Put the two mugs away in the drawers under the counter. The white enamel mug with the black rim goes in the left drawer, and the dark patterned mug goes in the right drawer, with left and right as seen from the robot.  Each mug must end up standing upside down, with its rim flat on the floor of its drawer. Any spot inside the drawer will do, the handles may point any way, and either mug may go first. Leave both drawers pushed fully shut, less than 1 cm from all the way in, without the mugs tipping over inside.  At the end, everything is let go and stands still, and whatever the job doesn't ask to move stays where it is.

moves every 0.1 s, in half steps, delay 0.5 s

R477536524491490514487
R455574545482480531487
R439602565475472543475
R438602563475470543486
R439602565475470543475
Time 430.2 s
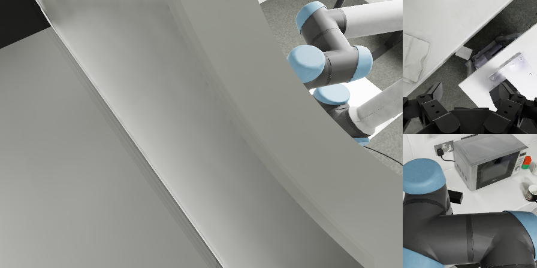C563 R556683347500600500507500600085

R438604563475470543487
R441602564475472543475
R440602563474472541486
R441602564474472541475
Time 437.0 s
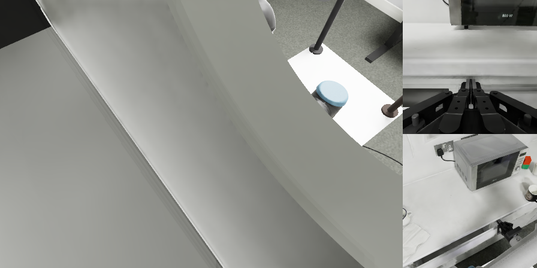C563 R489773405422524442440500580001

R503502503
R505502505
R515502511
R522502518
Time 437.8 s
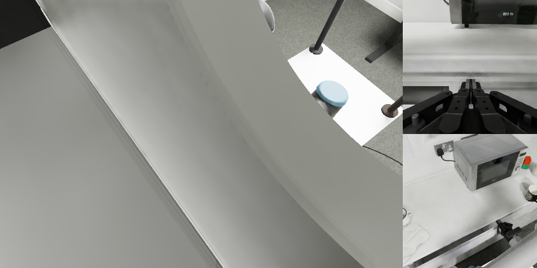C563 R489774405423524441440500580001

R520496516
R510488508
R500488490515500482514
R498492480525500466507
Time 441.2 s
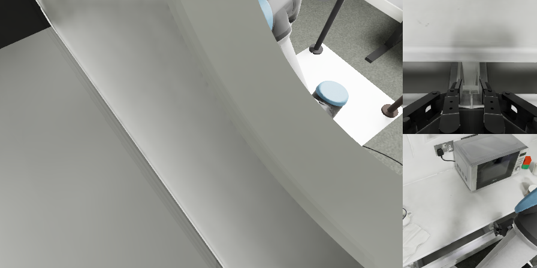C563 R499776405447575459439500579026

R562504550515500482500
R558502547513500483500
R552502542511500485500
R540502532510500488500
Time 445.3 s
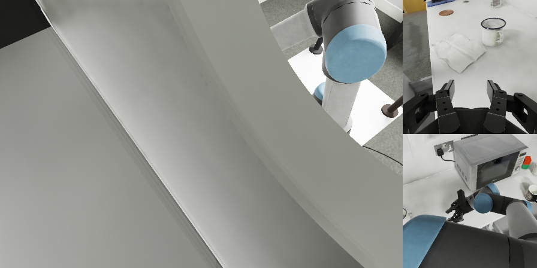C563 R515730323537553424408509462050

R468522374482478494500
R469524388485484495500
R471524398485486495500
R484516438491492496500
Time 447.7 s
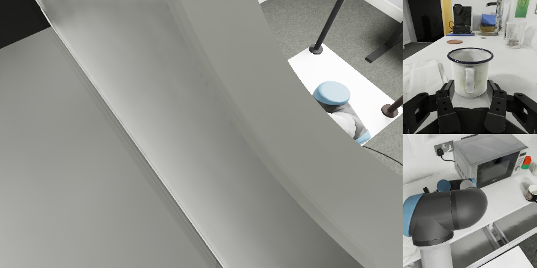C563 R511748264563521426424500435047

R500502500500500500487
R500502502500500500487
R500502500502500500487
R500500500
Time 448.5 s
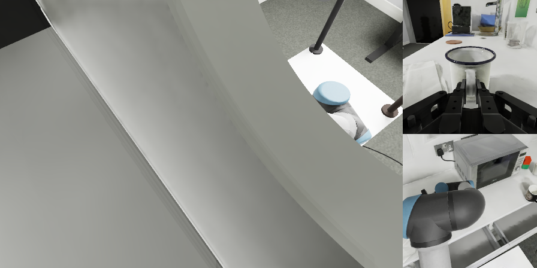C563 R512749263563521425423500436013

R501462504503502495490
R507434511513506485490
R510418518521510475490
R535414546547518446490
R555418570567522426490
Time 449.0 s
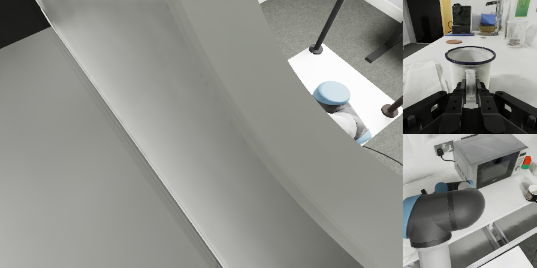C563 R512749263563521425424501435013

R574432592584526409490
R577442596585526411490
R582458601585528411490
R584466600587530411490
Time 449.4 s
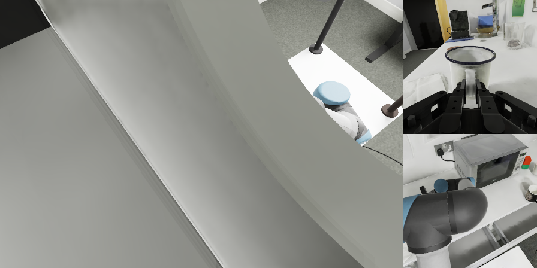C563 R515737266563521425422520441013

R585480604583534414490
R587488604582534416490
R587502606573536424490
R585510604566538430490
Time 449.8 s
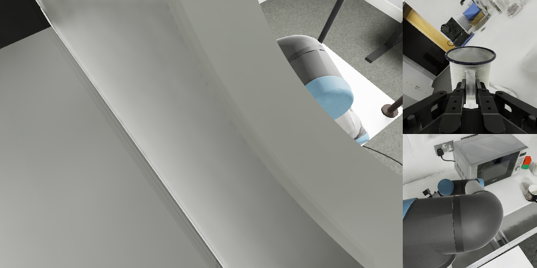C563 R529727282564525427446582481013

R583522604561542435490
R582526603559546434490
R581540599560550427490
R579550595559556423490
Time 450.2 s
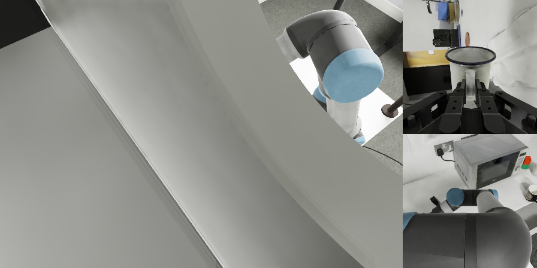C563 R546725301563528428497594534013

R561570570560544421490
R546584549559532423490
R524592523548512438490
R516592515537506453490
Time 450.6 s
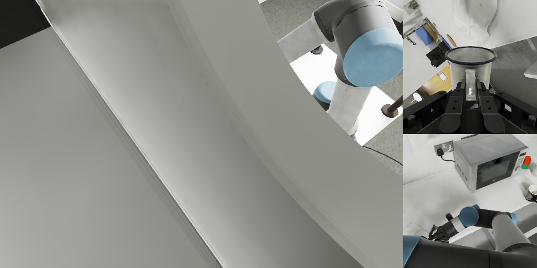C563 R561730319555531423546566559013

R503556505519500475490
R502524502508502490490
hold
hold
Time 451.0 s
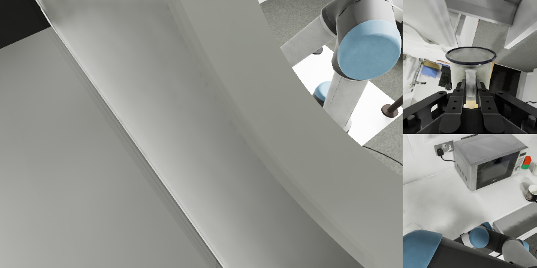C563 R571744329553534423579513560013

hold
hold
hold
R496532501
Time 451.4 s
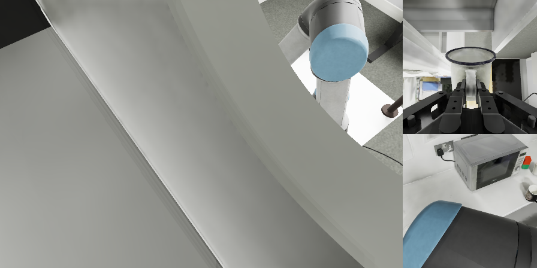C563 R572752330557535425580500561013

R497564503
R497588503
R498588502
R498586500
R498584498
R497580497
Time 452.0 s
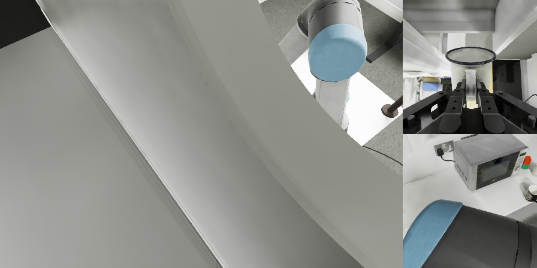C563 R571756330556535425580501560013

R497578495
R492568502
R488556509
R484540520
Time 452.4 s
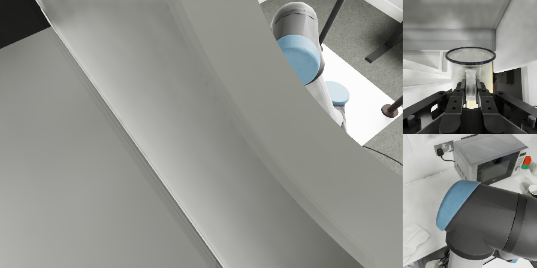C563 R571772330556535425580501560013

R484530522
R483526526
R483526524
R485528524
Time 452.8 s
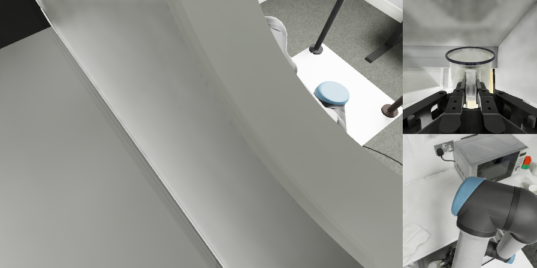C563 R569784330556535425580501560013

R484528522
R488528521
R488528519
R491528516
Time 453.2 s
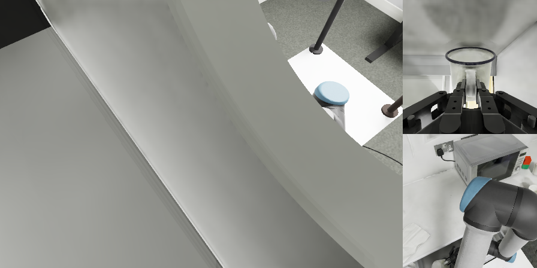C563 R565789335556535425580501560013

R491528514
R494526512
R496524509
R496522509
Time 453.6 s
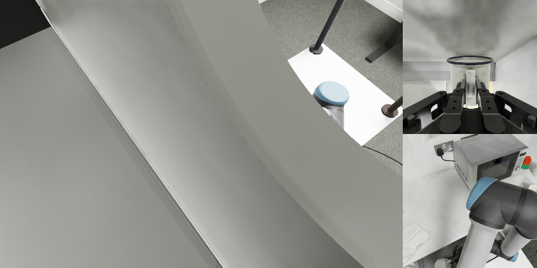C563 R563793338556535425580501560013

R496522509
R497516507
R500510502
R502504500
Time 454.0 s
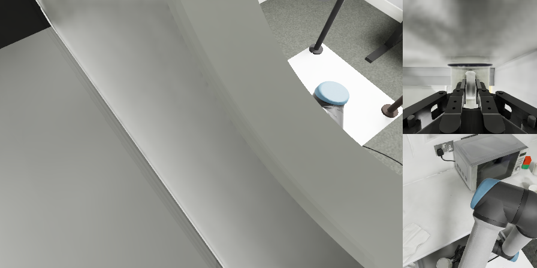C563 R561797340556535425580500560013

hold
hold
hold
hold
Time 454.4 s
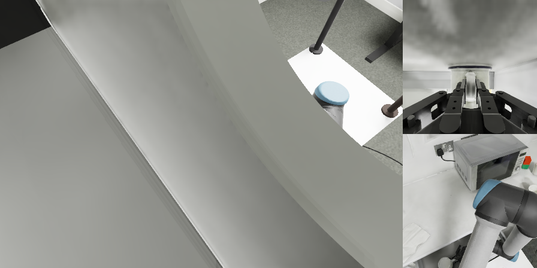C563 R560800341556535425580500560013

hold
hold
hold
R500500502500500498527
R500500502500500500527
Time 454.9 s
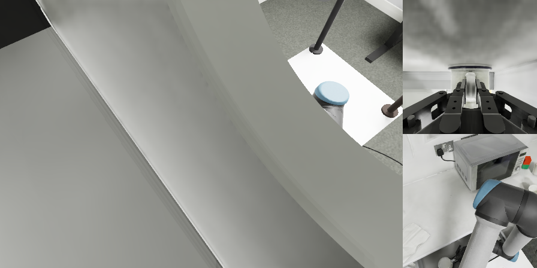C563 R561800341556535425580500560013

R498498502500500500527
R498498502500500500516
R493480508
R489466513
R490438512
R495422507
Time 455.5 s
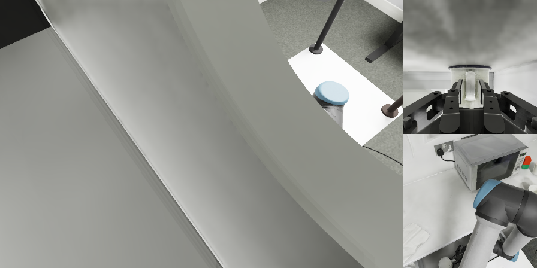C563 R561800341556535425580500560036

R501402504
R501398504
R501388506
R503384505
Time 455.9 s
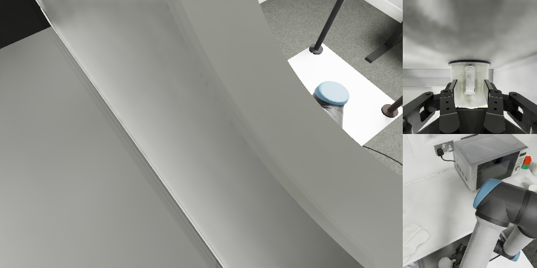C563 R560796343557535425580500560040

R493364516499504506500
R485352524499506513500
R460354550498514527500
R445370566498520535500
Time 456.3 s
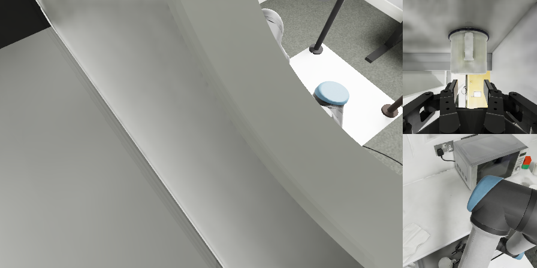C563 R560778343557534425580500560040

R422398593499524541500
R412416604501524541500
R401436616503520540500
R399444617503516540500
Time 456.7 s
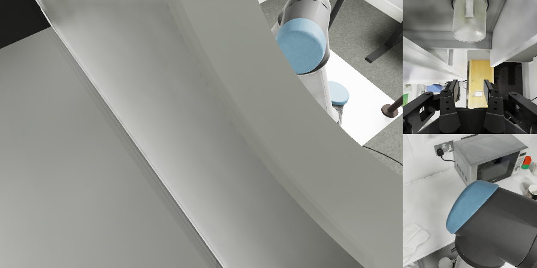C563 R558753347552538423581506558040

R398454621505510542500
R398458621506506544500
R398466623510500547505
R397470625510498547505
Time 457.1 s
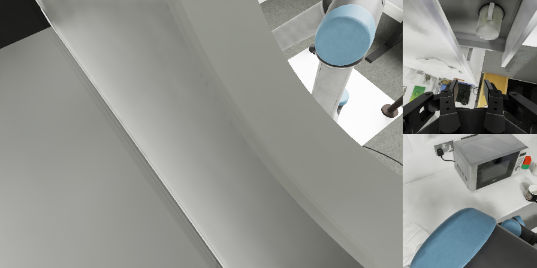C563 R543738365529548417585527546040

R397478627513494550505
R398482629516490552500
R400492629521484559500
R400496631524480562500
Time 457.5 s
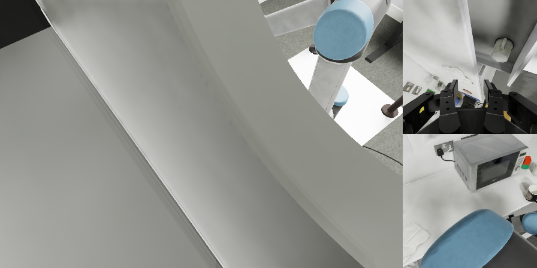C563 R525731386512556418576547544040

R402500632527476566500
R403500634531474567500
R407504635538470567500
R407506635540466569500
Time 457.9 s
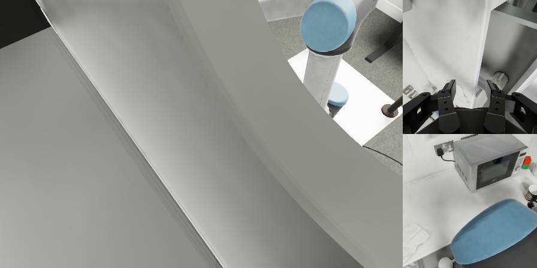C563 R507728409497566425555564554045

R410510637546462570500
R410512639550458569500
R417516633554458566500
R420518628554458560500
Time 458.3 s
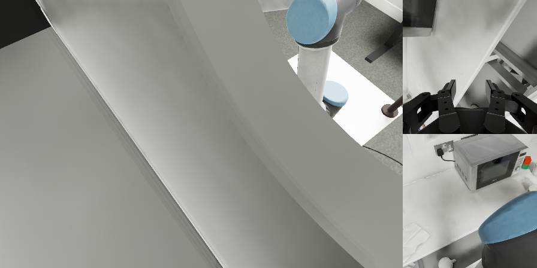C563 R489728433479574437516567573045

R433520611551462552500
R440520599549466544500
R466512559528480526500
R486504528513492511500
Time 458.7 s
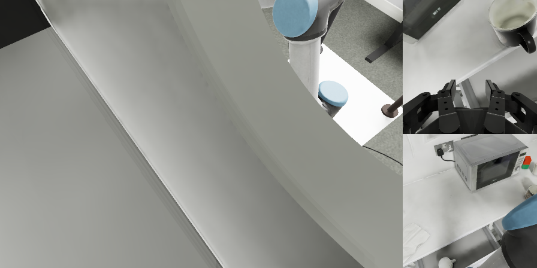C563 R473730457460578453471538588045

hold
hold
hold
hold
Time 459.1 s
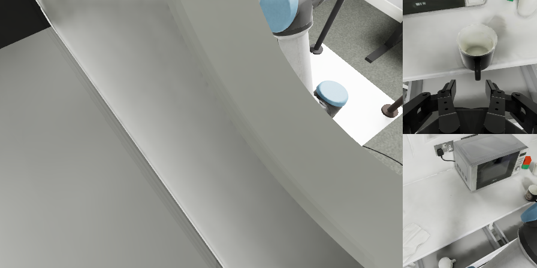C563 R462734475446577466446500584045

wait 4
R495512497493500514500
R490524494485502526500
R488536490479502535500
R490538490477502534500
R492542490477500534500
R492542490477502534500
R491542488479502535500
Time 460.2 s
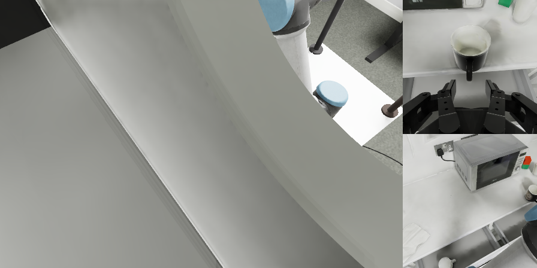C563 R461735475440571463447500585045

R491542488477502536500
R489542486478500531500
R485542487480502529500
R475536481489502517500
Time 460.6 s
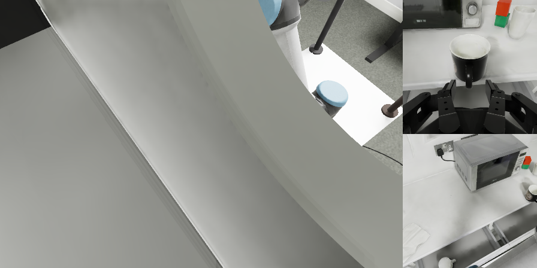C563 R459741473427551455448500585045

R466532475494500510500
R466518475498498500485
R473512479498498500485
R487506487500500498460
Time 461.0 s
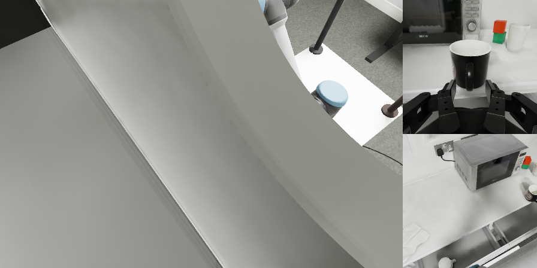C563 R457747471418529451449500586045

R494508491500500498470
R499508494500500498472
R499506494500500500487
R499506494500500500488
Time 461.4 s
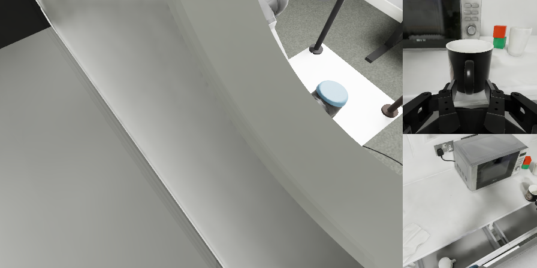C563 R452750468416524450449500586030

R499506494500500500488
R499506496
R499504496
R499504496
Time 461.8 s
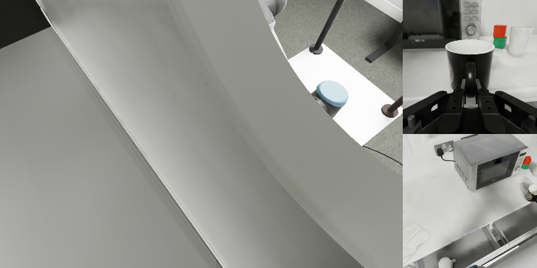C563 R451751468416524451449500586012

R500504498
R500504498
R500504498
R500504498
R500504498
R500504498
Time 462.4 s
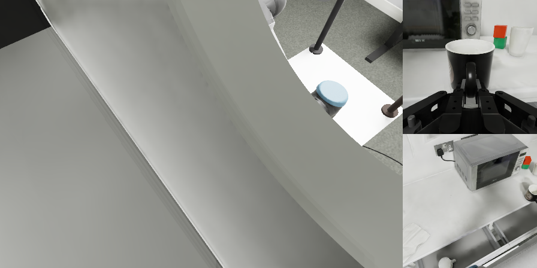C563 R451751467416524451449500586012

R500504498
R500504498
R500488500
R500472500
R502450500
R502436502
R513416505510510481490
R523404511518520463490
R535408509530530440490
R534422507532532433490
R535444490526536423490
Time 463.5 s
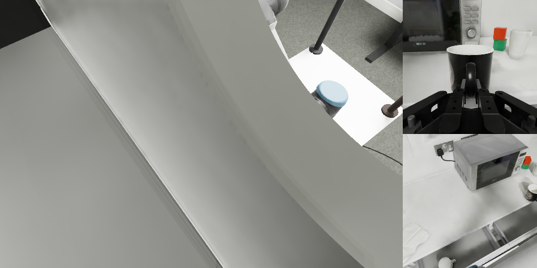C563 R451745467417524451449501586012

R531454481517542420490
R533466464508556414490
R536468459505564411490
R542474452503570411490
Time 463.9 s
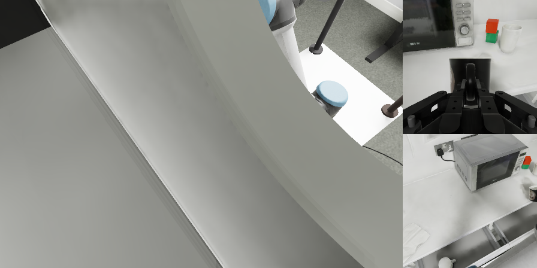C563 R456732469423556469463502593012

R544474451504570415490
R542482452494560426490
R537492455479552435490
R536510461462544441490
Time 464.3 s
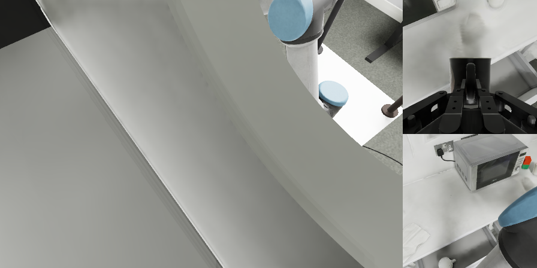C563 R463727464459591492497507600012

R535518464456542440490
R536530469453542437490
R535536474452542433490
R538548477449542427490
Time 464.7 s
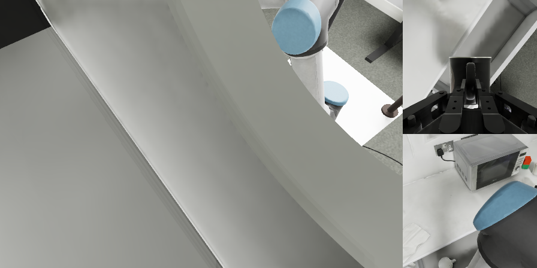C563 R471725455506600495537502593012

R536552480445540426490
R529568483445532430490
R522580489447526436490
R513588495455514455490
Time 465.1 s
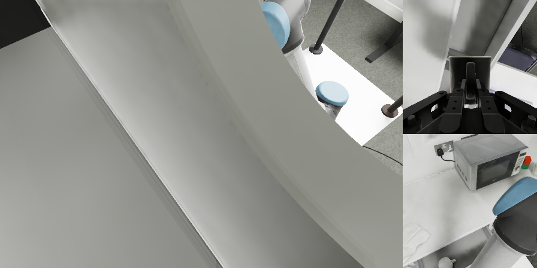C563 R478730448539584463562507579012

R510584500461508472490
R504552501479502490490
R503522503491502496490
hold
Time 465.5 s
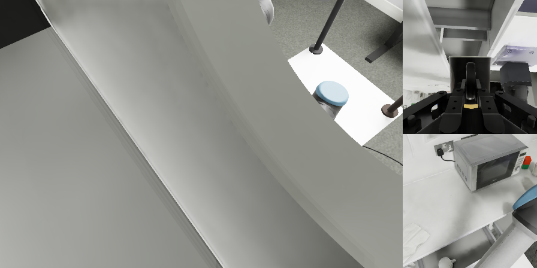C563 R483741444557544431577499563012

R498496502
hold
hold
hold
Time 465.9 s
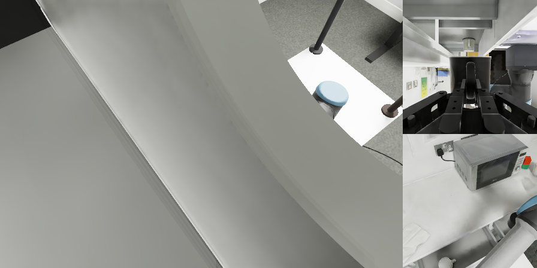C563 R485752444559524423579500561012

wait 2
R495530507
R492560512
R489588515
R491588514
R492588510
R495586505
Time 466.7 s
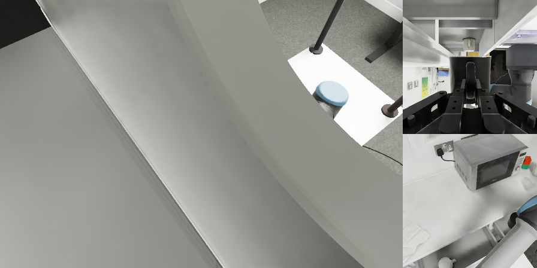C563 R484752444559524423580500561012

R496586501
R495584497
R497582495
R497582495
